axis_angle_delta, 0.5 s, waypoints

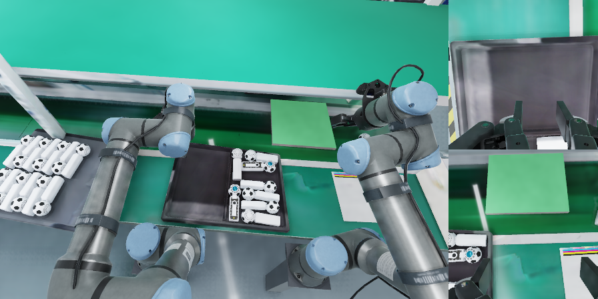R 382 -363 418, 48 1 -88, -1 -100 -1, 87. L 319 207 294, 8 10 -99, 100 -5 8, 37. Camera -181 36 1039, 57 2 -82, 7 -100 2

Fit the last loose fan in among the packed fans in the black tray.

right gripper: 8.7
left position: 0.0 11.9 7.2; rotation: -0.99 -0.17 0.00 4.7; gripper: 3.6
